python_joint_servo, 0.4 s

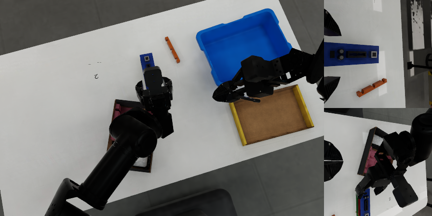R joints -58 -79 69 -124 -43 27 46, 373 -176 268, 6 66 -75, 100 -10 0, 0. L joints -32 13 -57 -85 66 30 57, 525 -24 91, 70 -8 -71, -11 -99 0, 69. Camera 209 37 1024, 23 -7 -97, -29 -96 0
right.servo_j([-1.004, -1.383, 1.209, -2.162, -0.747, 0.472, 0.810])
right.gripper.move(0.000)
left.servo_j([-0.566, 0.233, -0.996, -1.485, 1.152, 0.522, 0.997])
left.gripper.move(0.069)

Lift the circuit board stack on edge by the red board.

left.servo_j([-0.570, 0.232, -0.988, -1.476, 1.158, 0.526, 0.997])
